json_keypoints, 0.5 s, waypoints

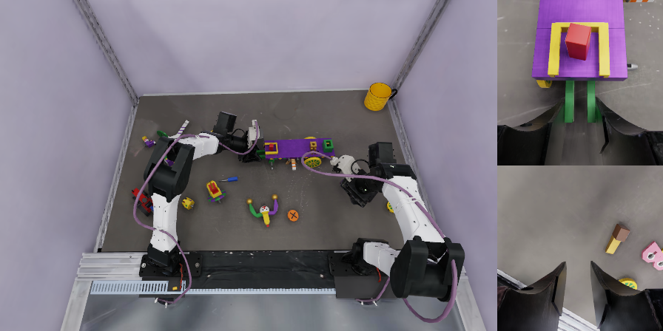R 199 -305 86, 26 23 -94, 73 -68 4, 28. L 403 9 32, 5 -87 -48, -100 -5 -1, 31. Camera -162 12 954, 49 4 -87, 0 -100 -4
{"right": {"points": [166.9, -332.9, 198.3, 181.0, -288.8, 85.0, 216.3, -321.7, 86.9]}, "left": {"points": [397.5, 114.0, 90.3, 378.2, 7.7, 32.2, 428.7, 10.4, 32.4]}}

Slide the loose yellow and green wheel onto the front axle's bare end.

{"right": {"points": [221.5, -414.5, 184.9, 188.8, -425.7, 67.4, 225.8, -457.6, 70.3]}, "left": {"points": [397.3, 114.0, 90.2, 393.4, 8.6, 32.1, 413.3, 9.7, 32.3]}}
